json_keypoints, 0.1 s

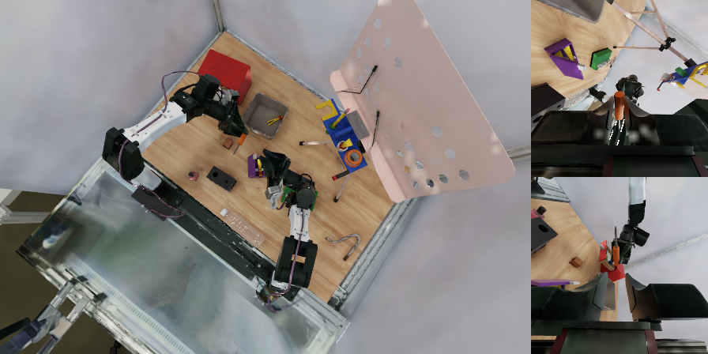R 333 12 239, -20 97 11, 47 0 88, 34. L 369 126 217, 29 -85 -45, 53 -24 81, 19. Camera 170 -107 1087, 13 8 -99, 60 -80 1
{"right": {"points": [356.7, -105.4, 226.6, 320.6, 11.7, 215.5, 345.7, 11.6, 263.0]}, "left": {"points": [334.5, 228.1, 270.3, 379.7, 121.8, 232.6, 359.0, 131.2, 201.2]}}

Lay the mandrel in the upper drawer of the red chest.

{"right": {"points": [352.8, -106.7, 216.6, 315.4, 9.9, 204.8, 341.7, 10.7, 251.5]}, "left": {"points": [331.3, 252.5, 269.3, 383.3, 161.3, 210.2, 371.1, 166.3, 195.2]}}
